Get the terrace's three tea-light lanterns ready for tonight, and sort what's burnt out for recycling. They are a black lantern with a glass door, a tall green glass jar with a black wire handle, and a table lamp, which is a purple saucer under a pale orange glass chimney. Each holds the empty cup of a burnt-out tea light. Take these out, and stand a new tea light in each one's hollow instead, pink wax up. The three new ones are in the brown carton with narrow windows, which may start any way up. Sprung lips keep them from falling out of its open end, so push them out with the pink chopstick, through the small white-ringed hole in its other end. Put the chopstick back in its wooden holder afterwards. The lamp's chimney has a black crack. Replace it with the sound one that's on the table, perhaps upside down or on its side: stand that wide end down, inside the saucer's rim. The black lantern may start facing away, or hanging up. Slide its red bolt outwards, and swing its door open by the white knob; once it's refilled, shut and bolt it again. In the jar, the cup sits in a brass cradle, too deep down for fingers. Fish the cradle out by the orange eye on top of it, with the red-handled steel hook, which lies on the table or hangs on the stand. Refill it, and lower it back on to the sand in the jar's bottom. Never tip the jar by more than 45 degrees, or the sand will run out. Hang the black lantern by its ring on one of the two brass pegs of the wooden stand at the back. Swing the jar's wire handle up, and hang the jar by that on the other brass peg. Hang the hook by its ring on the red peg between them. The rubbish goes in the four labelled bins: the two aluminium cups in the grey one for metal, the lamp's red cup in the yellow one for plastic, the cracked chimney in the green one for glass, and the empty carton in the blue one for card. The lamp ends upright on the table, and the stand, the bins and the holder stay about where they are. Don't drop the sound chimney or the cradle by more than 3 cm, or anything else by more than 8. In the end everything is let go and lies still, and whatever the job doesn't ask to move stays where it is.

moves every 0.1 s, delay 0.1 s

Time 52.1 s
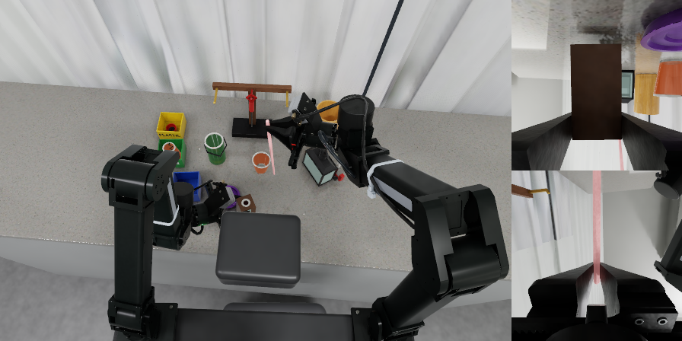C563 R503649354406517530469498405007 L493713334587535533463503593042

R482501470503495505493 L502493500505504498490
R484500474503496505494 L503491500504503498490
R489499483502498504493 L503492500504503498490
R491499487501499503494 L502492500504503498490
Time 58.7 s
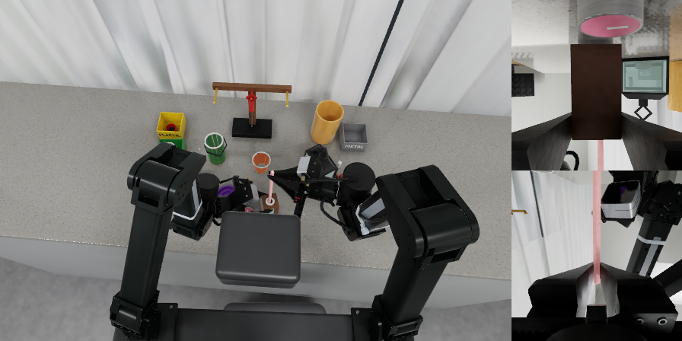C563 R506669336405504530470501405007 L509711335593530520479499598042

hold
hold
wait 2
R500502499
R500504498500500501494
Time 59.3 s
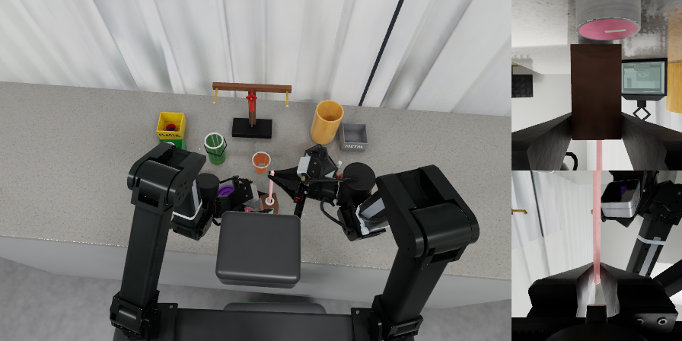C563 R506669336405504530470501405007 L509712335593531521479499598042

R500506498
R500506499
R500503499 L500498500
R500503499 L500495500
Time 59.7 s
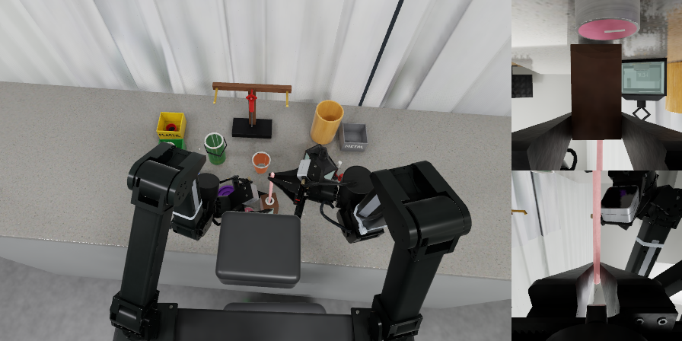C563 R506670335405503530470503405007 L509712335593531521479499598042

R500503500 L500493499
R500503500 L501491499
R499492501 L500480501
R498480502 L500470502502503498490
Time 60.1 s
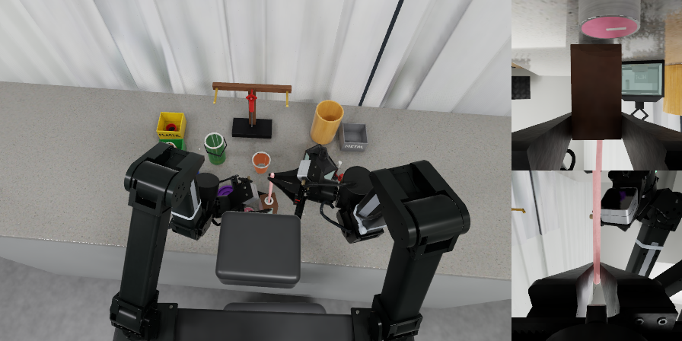C563 R506670335404502529471503404007 L508711335592533522477501597042

R493485511497501500493 L495475512503504497490
R487498520496501500494 L490487518501504498490
R485506524496501499493 L487496522501504499490
R485507524496501499493 L487497522501504498490
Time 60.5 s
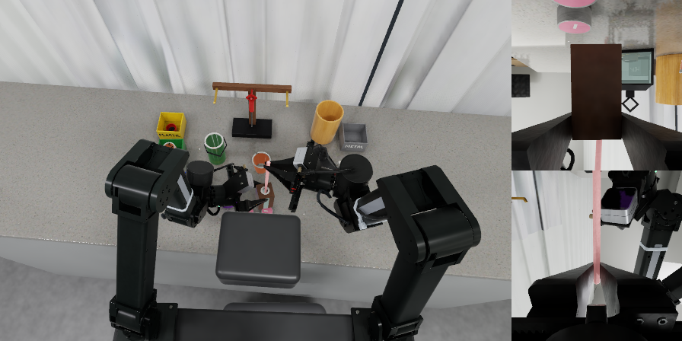C563 R503664341405502531470504405007 L505705341592533521478500598042

R490507514496500499493 L493497513502503498490
R491510512496500500494 L494499510501503498490
R491510513497500500494 L494499512502504498490
R490509513 L493498512501504497490
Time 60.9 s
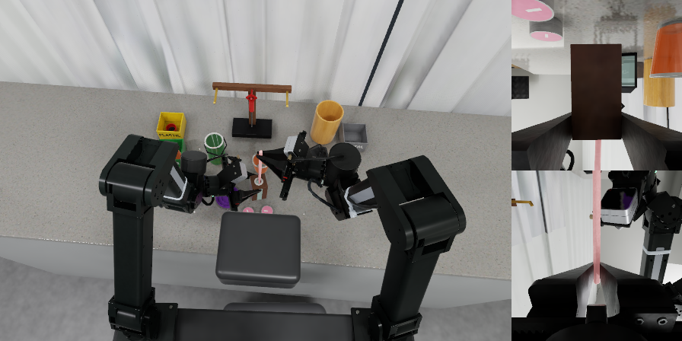C563 R499666347405502531469504405007 L501707348592533521478500598042

R494507507497500500494 L498496505502504497490
R497510503496500499494 L501499500501504497490
R498513501497500499493 L503502499501504497490
R498514500 L503502499501503497490
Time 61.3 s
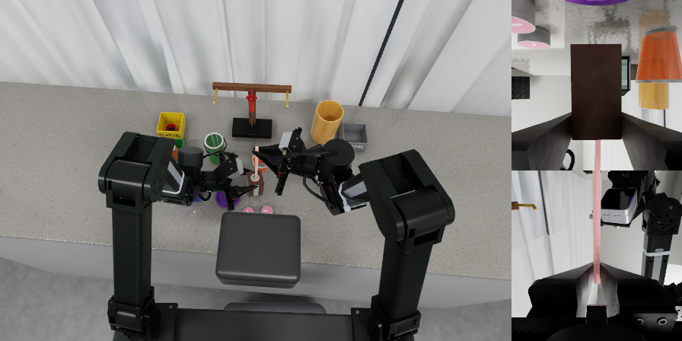C563 R498668350405502532468503405007 L499709351592533519479500598042

R498512499 L502501499502503497490
R499510500 L502500500503503497490
R499511500 L502500500503503497490
R498511500 L502500500502503497490
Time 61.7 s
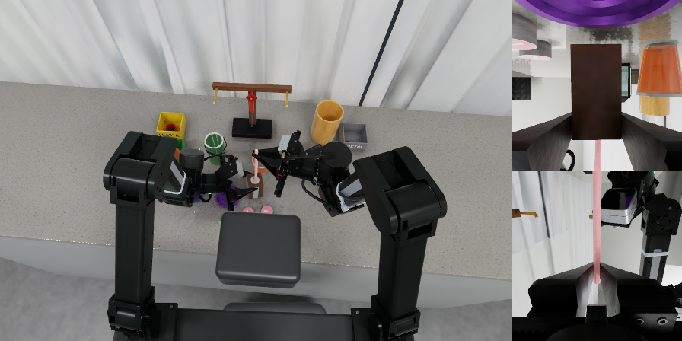C563 R497671351405503532468503405007 L499712351592533519480501598042

R499508500 L503497500502503497490
R499505499 L503494500502503497490
R499503499 L503492499502503497490
R499503499 L503492499502503497490
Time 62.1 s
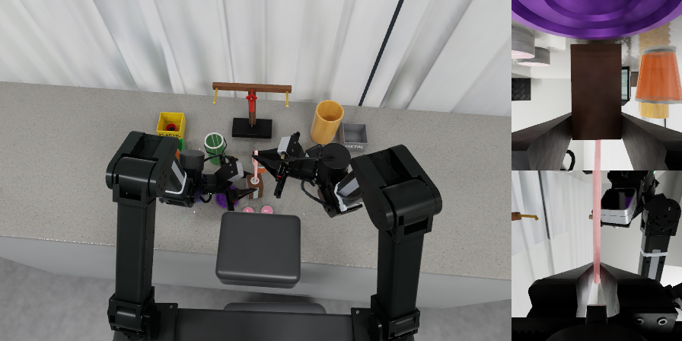C563 R497673351405503532468503405007 L499714351592534519480500598042

R499504499 L503493498502503497490
R499504499 L503493498502503497490
R499504499 L503493498502503497490
R499503499 L502493498501503497490
R499503499 L502494499501502497490
R499503499 L503495498501502498490
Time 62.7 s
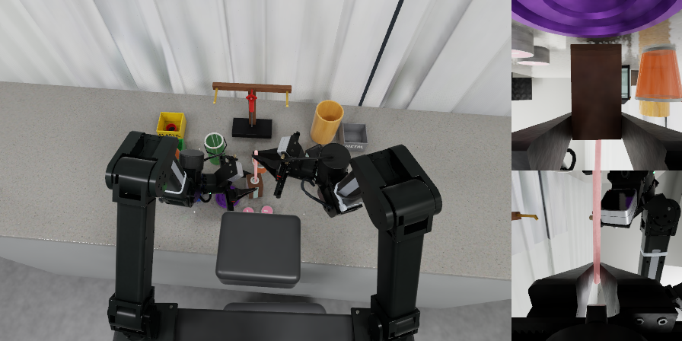C563 R497673351405503532469503405007 L499713351593532518482499598042

hold
R500495501 L498505503499497503490
R500495501 L497507503498497503490
R500496501 L497506502498497502490
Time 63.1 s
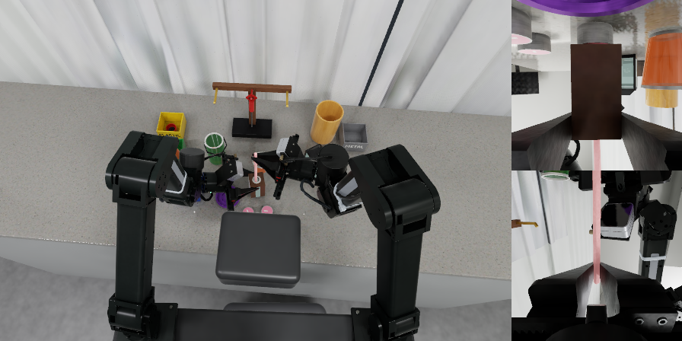C563 R497675350405505531469500405007 L500711351595529516484498599042

R500496501 L498504501
R500496501 L498504501
R500497500 L499504500
R500498500 L499503500
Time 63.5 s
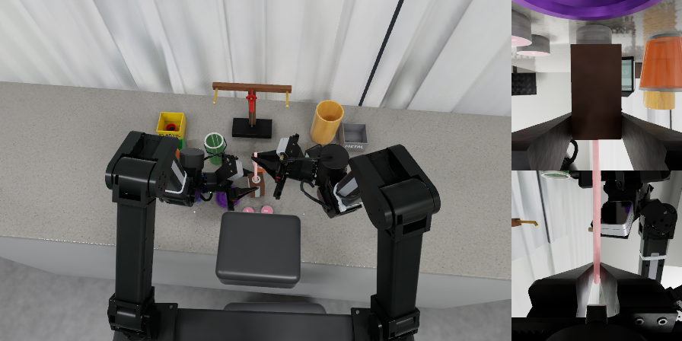C563 R497674350405504531469501405007 L500711351594529517483499599042

R500499500 L499503501
L499503501
L499503500
L499503500
L499503500
L499503501
L499503500
R502503502 L499502500
R503506503 L500501501500500500490
R503506502 L500498500
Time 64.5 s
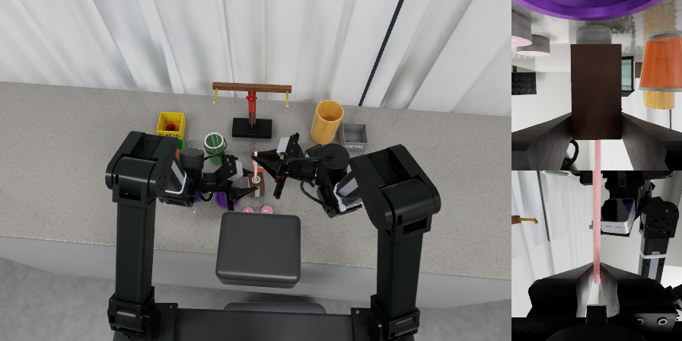C563 R497674351405503532468502405007 L500711351594529517483499599042

R501505500 L500496500
R500503500 L500494500
R501503500 L500491500
R501488500 L501491499
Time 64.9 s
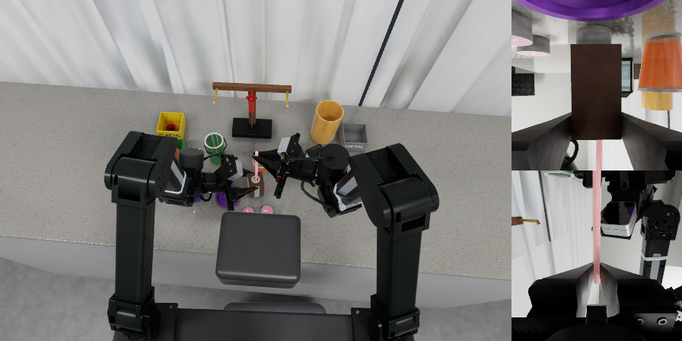C563 R497674351405503532468502405007 L499711351594531518482499598042

R500473499 L502492499
R500463499 L502492499501503497490
R501465499 L502492499501503497490
R501480499 L502492498502502497490
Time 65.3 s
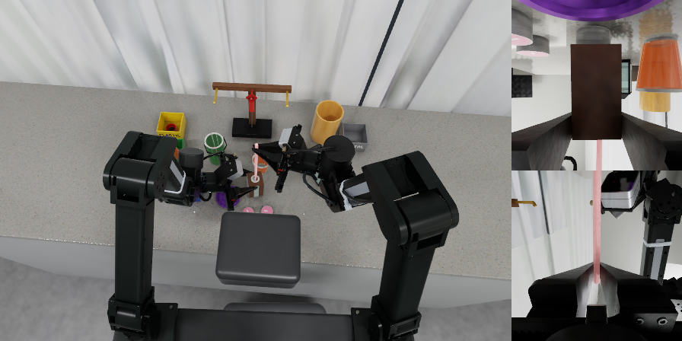C563 R497663351405503531469503405007 L499711351593532518481500598042

R501479500 L503492498502502497490
R500473500 L503492499502503498490
R500476500 L503492499501503498490
R500477500 L502494498501502498490
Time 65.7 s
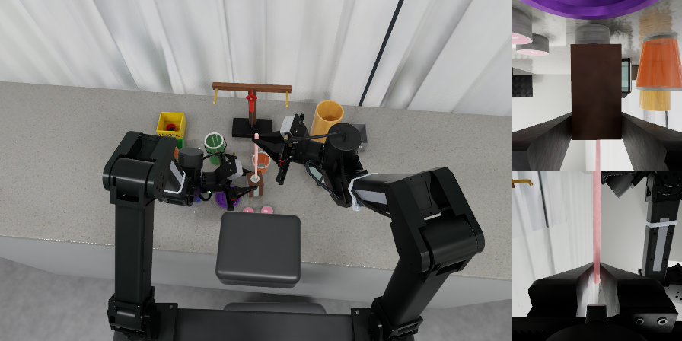C563 R497653351405503532468502405007 L499710351593531518481499598042

R500474499 L502497498
R500478500 L501492499
R501493500 L501487499
R509503513496504497493 L501490499
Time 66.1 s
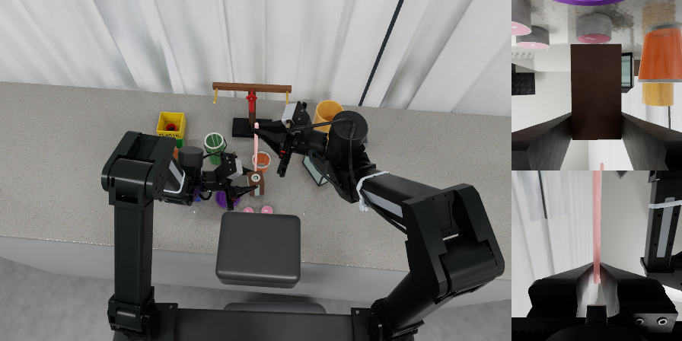C563 R497644351405503532468502405007 L499708351594529517482498598042

R518502526497508496494 L501497499
R521501530497510495493 L500501498
R521503531497510495494 L489492499499497500490
R522504532497510495494 L479482500499494500490
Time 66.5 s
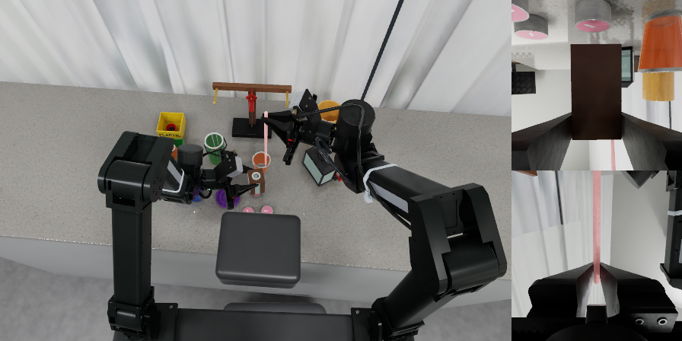C563 R503644359409508540460500408007 L499706351594529517482498598042

R524505534497511495494 L472476503500492500490
R516504522498508496494 L482485502499494500490
R515504522498507496494 L479489500498494500490
R518503527498508495494 L472489500498491500490
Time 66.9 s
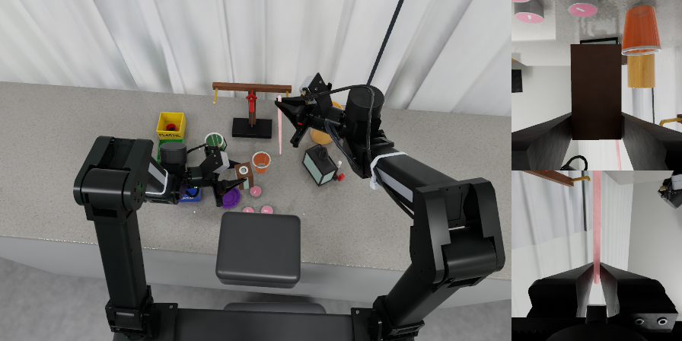C563 R510645370414514550450499414007 L491698351592529525474498597042

R524503533497511494494 L464485502500489500490
R516503522498508496494 L477490502500493501490
R515504521498507496494 L476496502500493501490
R518503527498508496494 L469500500499491501490
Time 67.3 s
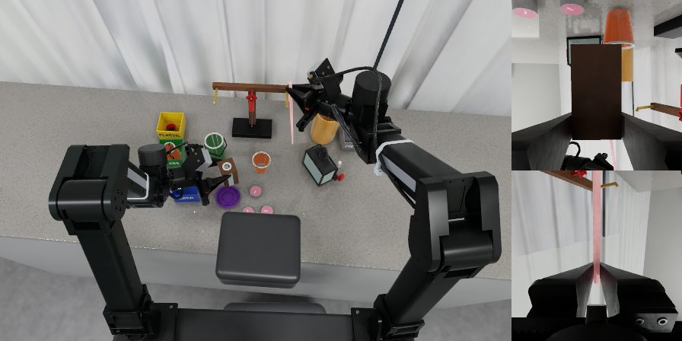C563 R517645379421520558441500420007 L480694352589529535463499593042

R524503533497511495494 L460500502499488500490
R517504522497508496494 L474499502500492500490
R516504521497508496493 L475502501501492500490
R519503527498509495494 L469504501501491500490
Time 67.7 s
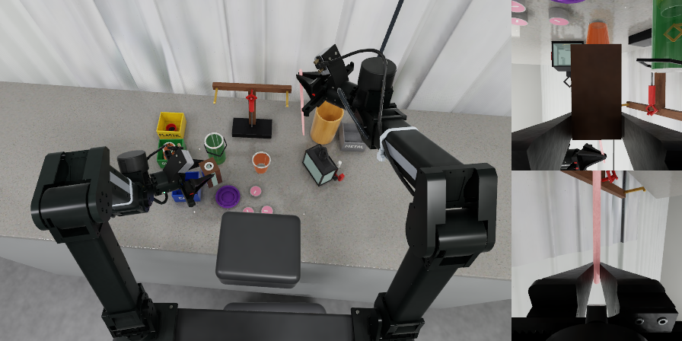C563 R523645389429525566432501426007 L468694352584530546452500588042

R525504533498511494494 L461506502500488501490
R518505522498507496493 L474505501500492501490
R517505522497507496494 L477508501500493501490
R519503527497509496494 L473512502500492500490
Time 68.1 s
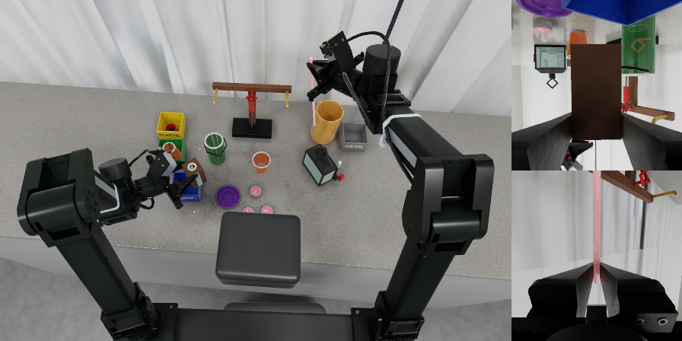C563 R530646399438530572425503434007 L457696353577530556442499581042

R525503532497511495493 L467514501500490500490
R518505521497508496494 L479509500501494501490
R517506521497507496494 L492513500
R519504527497508495494 L499521500
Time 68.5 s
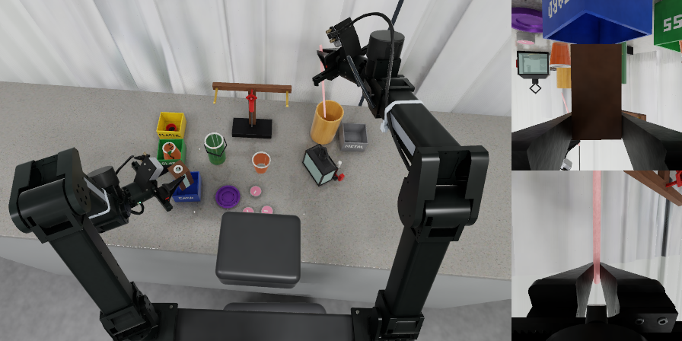C563 R537646408448535578418505443007 L448700353571530563434499575042

R522504528497510495494 L500523500
R515521516498506497494 L500526501
R506536505 L500530502
R502531501 L500522501
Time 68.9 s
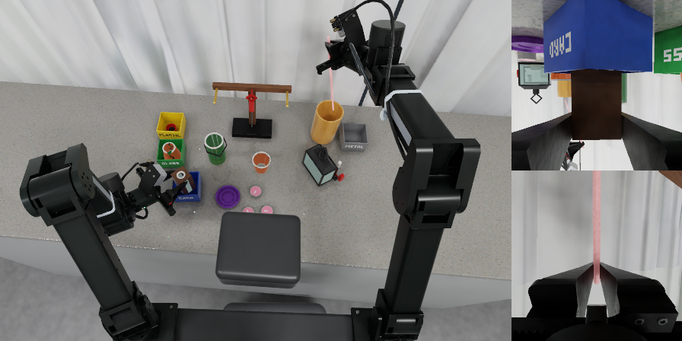C563 R543649416456538581414507450007 L448710353572531563434500575042

R502528502 L499507501
R501528502
R501528502
R502529501
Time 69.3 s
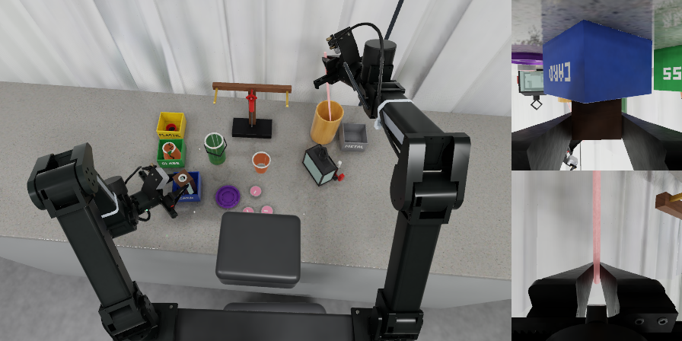C563 R543661416456539581414507450007 L448714353572530563434499575042

R501526502
R501527501
R502524500
R502518501
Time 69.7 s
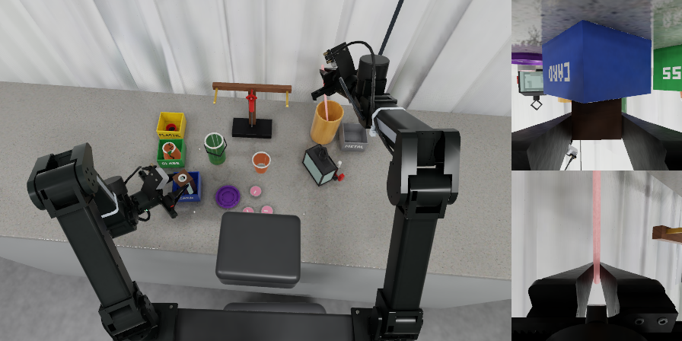C563 R543671415456539581414507450007 L448714353572530563434499575042

R502515501
R501512500
R501510500
R501510500
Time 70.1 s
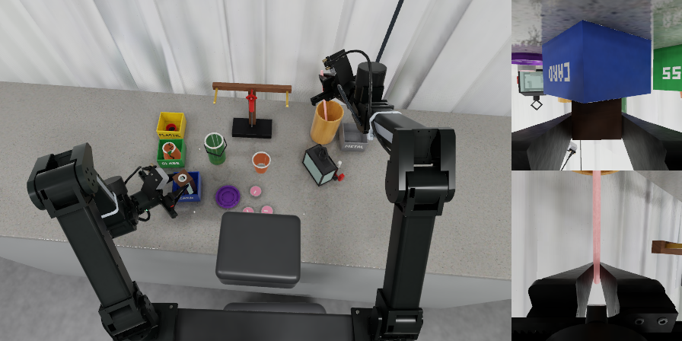C563 R544675415457539581413507450007 L448714353572530563434499575042

R502512500
R502512500
R502512499
R501510499
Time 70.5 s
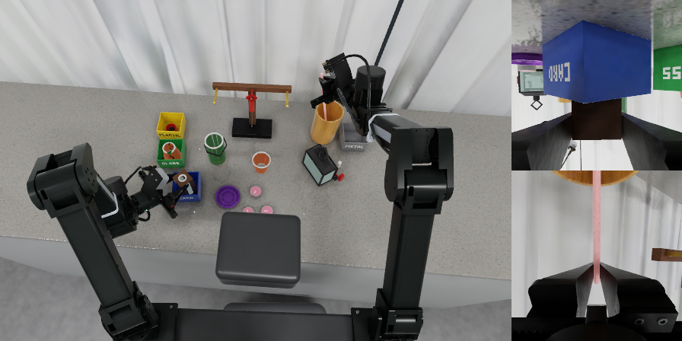C563 R544678415457539581413507451007 L448714353572530563434499575042

R500507500
R500504500
R500504500
R500504500
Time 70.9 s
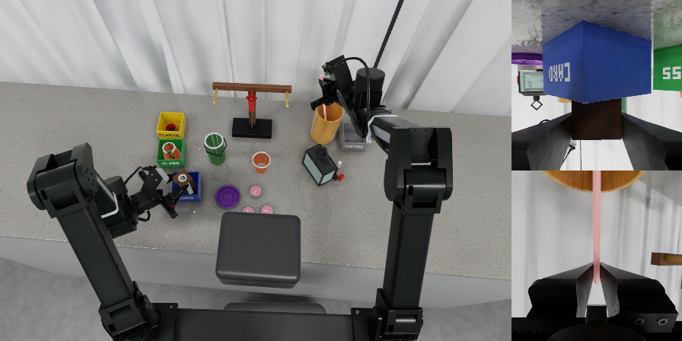C563 R544679415457538582413507451007 L448714353572530563434499575042

R500504500
R500503500
hold
hold
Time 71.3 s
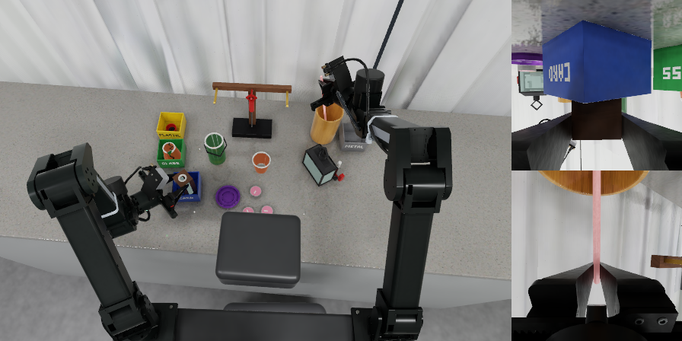C563 R544680415457539581414508450007 L448714353572530563434499575042

hold
hold
R500500500500500500524 L500501500500500500514
R501499500500500500524 L499501500500500500514
R506494490500500500518 L491494493500500500510
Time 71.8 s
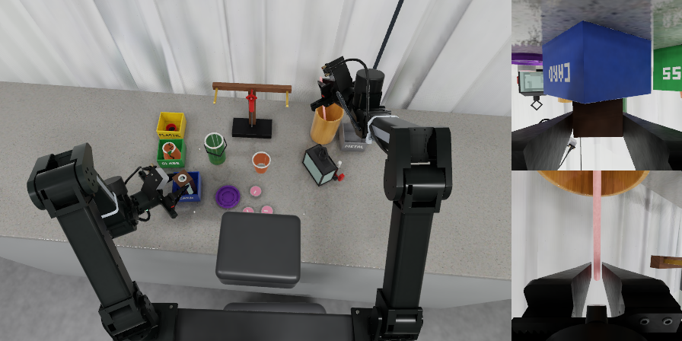C563 R544680415456539581414508450020 L448714353571530563434498575049

R512490479 L484487486
R509489471494501497500 L482482483498498501500
R502490469489501494500 L485482483497497501500
R497498465483501492500 L493482489494492503500
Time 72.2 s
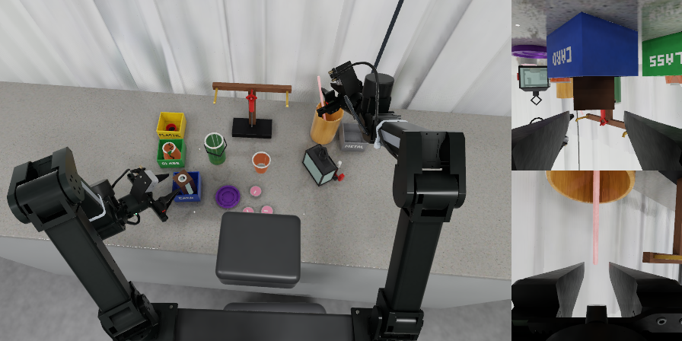C563 R548678407458543579414507450030 L442708349570531565432498574054

R498504461480502491500 L498481494491488504500
R500506459478503490500 L499480500489485506500
R500505458478503490500 L497481501489483506500
R500505458479502490500 L496482499488482505500
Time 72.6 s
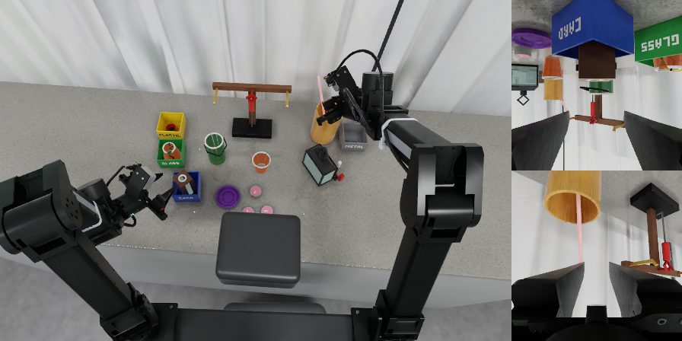C563 R547678393465565567413504450030 L441700346558542570423499564054

R501503459479502490500 L496483499488482505500
R501510461480502491500 L496484499488482504500
R501516464482502492500 L497487498489484504500
R501516471486502493500 L497491497491487503500
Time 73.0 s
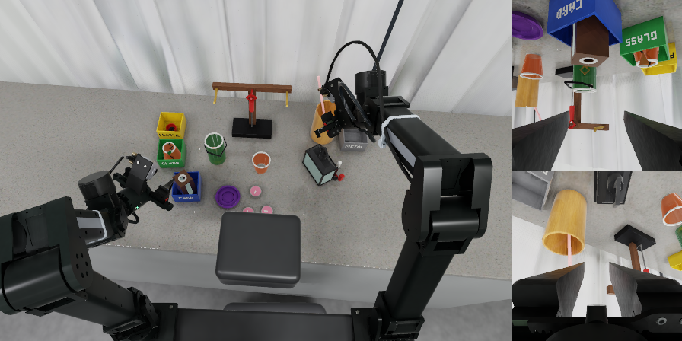C563 R547681380474584548413502451030 L440692346539554574412500547054

R501514479490501495500 L497494498493490502500
R501513484493501496500 L496495499495492501500
R501512487494501497500 L497494501497494501500
R500512488495501497500 L498494501498495502500
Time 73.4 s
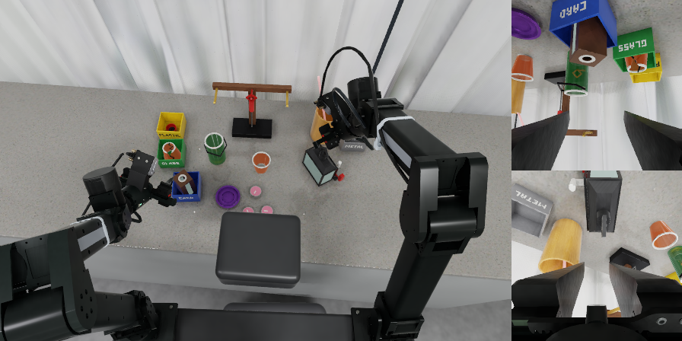C563 R548686373480590539412501452030 L440690345530561574407501537054

R500510490495501497500 L498494502498496502500
R500508491496501498500 L497495502499497501500
R500507492496501498500 L497495502499497501500
R500506493496501498500 L498495502499497501500
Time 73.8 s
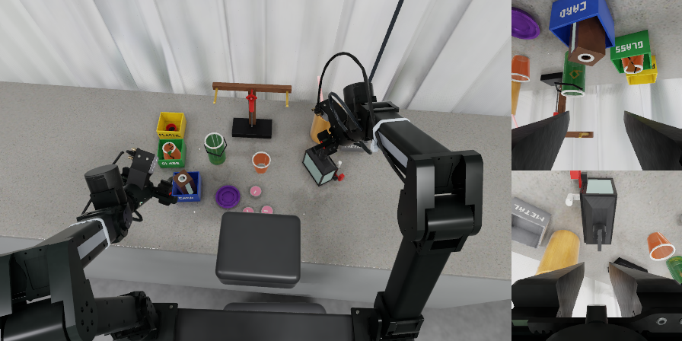C563 R548690370482592534412501452030 L440689345527563573406500534054

R500506493496501498500 L498494503499497501500
R500505493497501498500 L498495502500497501500
R500502495 L498496502
R500501496 L498497502
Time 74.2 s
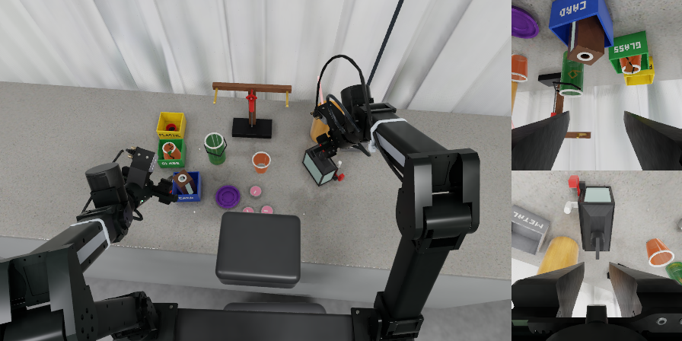C563 R548692368484593532412501452030 L440688345525564573405500532054

R500500498 L499498502
R500500498 L499498502
R500500498 L499498502
L499498502
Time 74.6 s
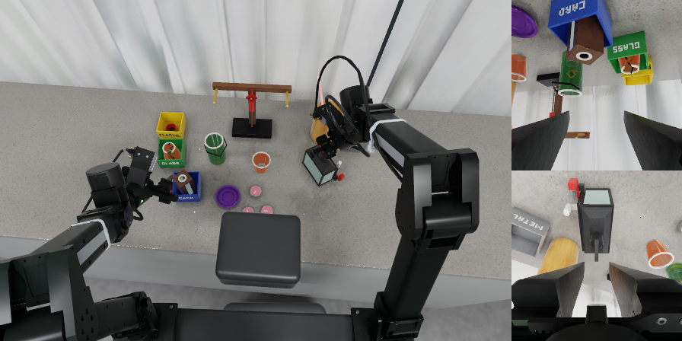C563 R548692368484594531412501452030 L440688345524564573405500531054

L499498501
L499498501
hold
hold
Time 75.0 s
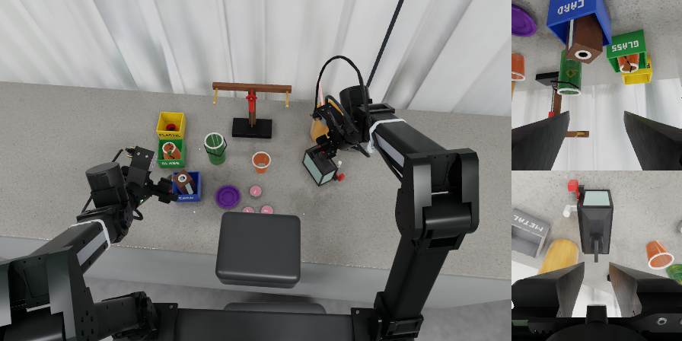C563 R548692367485594531412501452030 L440687345524564573405499531054

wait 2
R499506502
R497514505
R497518507
R497519506
R499510505
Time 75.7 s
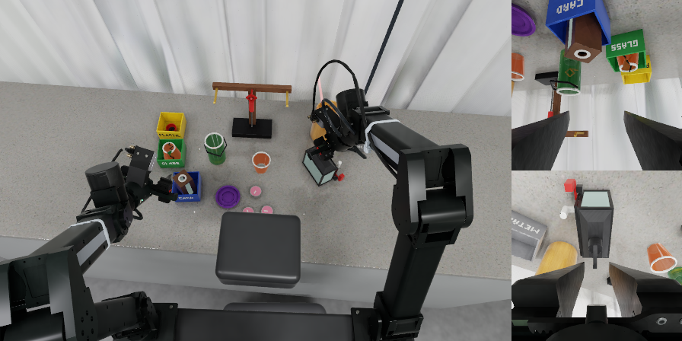C563 R547697369485594530412501452030 L439687345523564573405499531054

R499504503
R500502502501500501469
R500502502500500501469
R500502502500500501483
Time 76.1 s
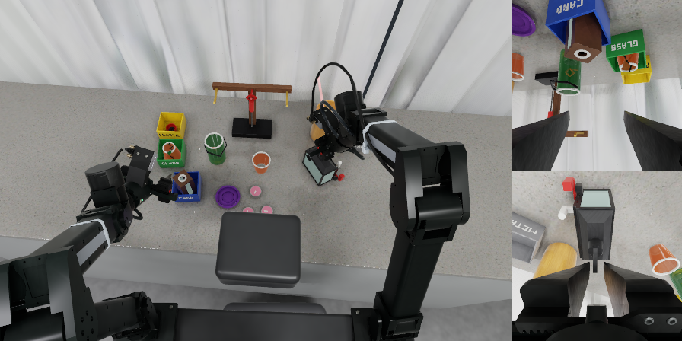C563 R546698369485594531412501452011 L439687345523564573405499531054

hold
hold
hold
hold
hold
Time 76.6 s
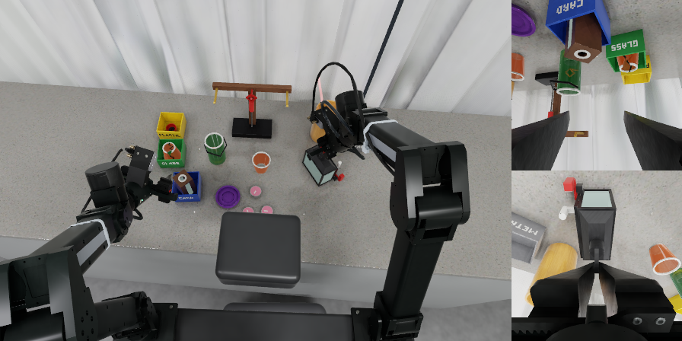C563 R547698369484594530412501453005 L439687345523564573405499531054

R499491501501501500496
R499482501
R500481500500509500496
R500482502501516500496
R501483506503520500496
R501485507504522500496
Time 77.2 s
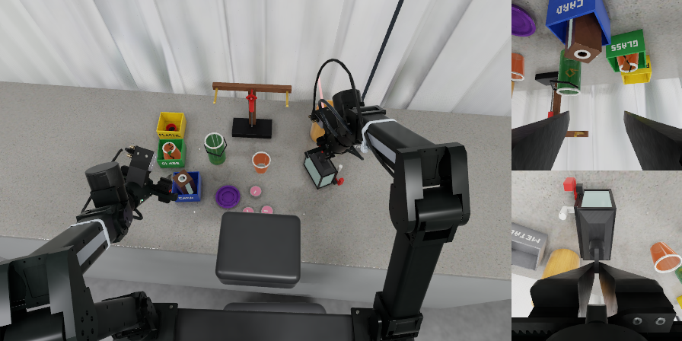C563 R546697368488595528407499464005 L439687345523564573405499531054

R503486507504523500496
R503487507505523500496
R503487506504523500496
R503487507504523500496
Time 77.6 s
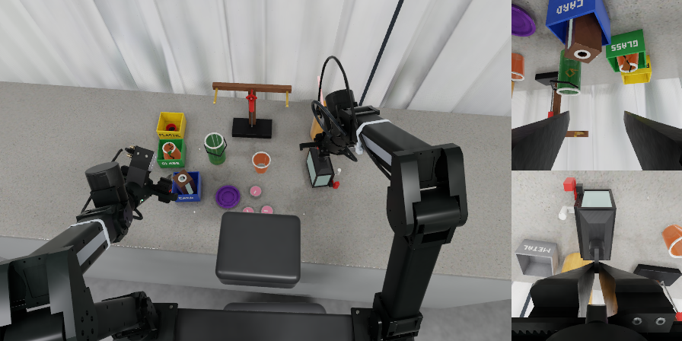C563 R546696368496595530401499489005 L439687345523564573405499531054

R504487506504523499496
R504488507504523499496
R505489506504523498496
R506490505503524498496
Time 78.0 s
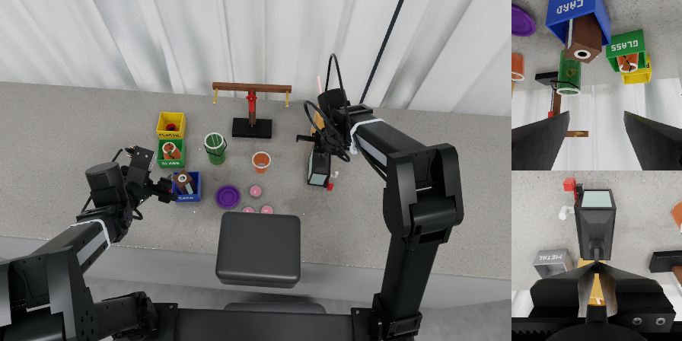C563 R546695368504595531401499516005 L439687345523564573405499531054

R506490505503524498496
R506490505503524498496
R507490504503524498496
R507490504503524497496
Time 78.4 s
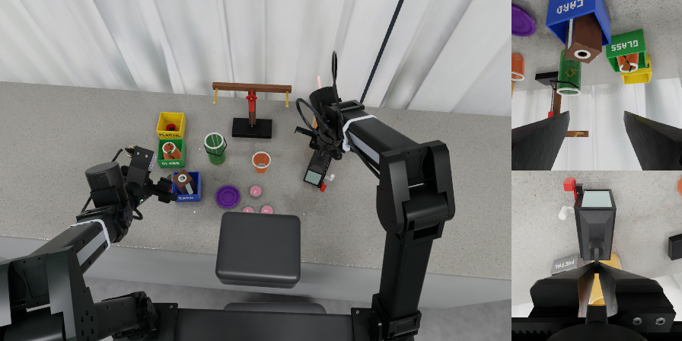C563 R546695369513595528410499543005 L439687345523564573405499531054

R508490503502523497496
R508491503502523497496
R509491502502524497496
R509490502502524496496
